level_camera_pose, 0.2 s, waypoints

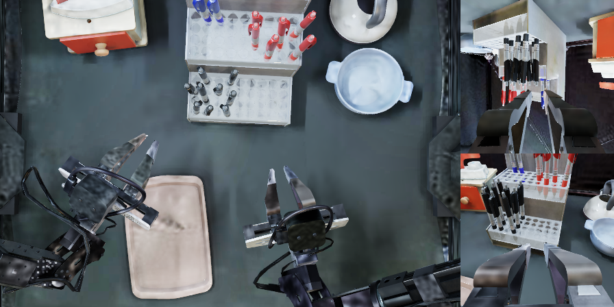R 83 698 -17, -20 36 91, 98 1 21, 15. L -121 686 30, 52 30 80, -84 0 55, 12. Camera 852, 1 100 2, 100 -1 0
R521675246480536591598501521015 L470671257552530580416500555012

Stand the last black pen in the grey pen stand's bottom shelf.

done
